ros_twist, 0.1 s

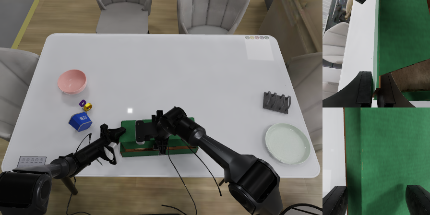R 310 6 117, 15 25 -96, 98 6 17, 59. L 337 134 100, 66 -67 -33, -46 -2 -89, 2. Camera -3 -5 896, 49 -1 -87, -1 -100 1

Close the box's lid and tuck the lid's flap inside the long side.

right_twist: {linear: {x: 0.011, y: 0.002, z: -0.003}, angular: {x: 0.00, y: 0.00, z: 0.00}}
right_gripper: {position: 0.058}
left_twist: {linear: {x: 0.000, y: 0.000, z: 0.000}, angular: {x: 0.00, y: 0.00, z: 0.00}}
left_gripper: {position: 0.000}
